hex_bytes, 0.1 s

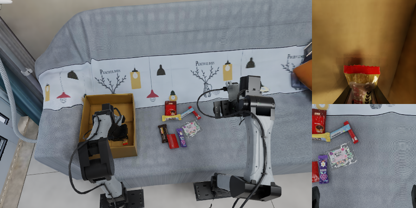R 280 682 394, -6 88 47, 99 1 12, 98. L -194 933 366, 29 96 -1, 95 -29 11, 20. Camera 985, -2 85 53, 100 3 0

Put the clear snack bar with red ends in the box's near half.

8008008008008008000008018037FC800800800D5A
